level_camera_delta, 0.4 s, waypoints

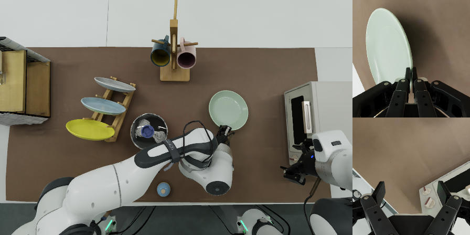R 391 607 -72, 1 100 1, 56 -1 83, 83. L 214 806 40, 26 78 57, -37 62 -69, 6. Camera 879, 0 99 11, 100 0 0

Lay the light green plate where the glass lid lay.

R500501502499501500499 L545518545497526497494
